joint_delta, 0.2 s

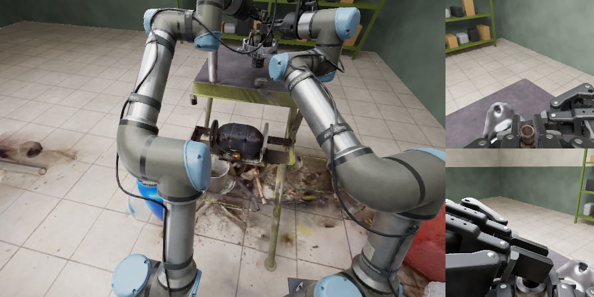R joints -68 -112 -54 -29 112 -6, 755 -40 1111, 70 68 -21, 70 -72 0, 31. L joints -95 -119 -30 -61 55 18, 755 -41 1133, 66 -65 -39, -70 -71 1, 15. Camera -96 37 1331, 68 5 -73, 9 -100 2

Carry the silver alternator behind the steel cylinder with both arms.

R512486520496490504470 L515500501494488510485
